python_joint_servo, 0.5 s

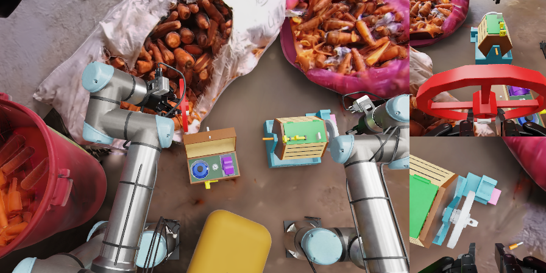R joints -90 -76 -116 -75 85 155, 397 -452 240, 5 -10 -99, 43 -90 11, 29. L joints 78 -98 102 -104 -124 -109, 457 186 366, 3 -58 -81, -100 -6 1, 33. Camera 136 112 1256, 24 -1 -97, -2 -100 1
right.servo_j([-1.569, -1.332, -2.023, -1.308, 1.479, 2.699])
right.gripper.move(0.029)
left.servo_j([1.367, -1.712, 1.780, -1.821, -2.167, -1.894])
left.gripper.move(0.033)

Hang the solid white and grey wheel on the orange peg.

right.servo_j([-1.519, -1.381, -1.952, -1.381, 1.579, 3.137])
left.gripper.move(0.000)
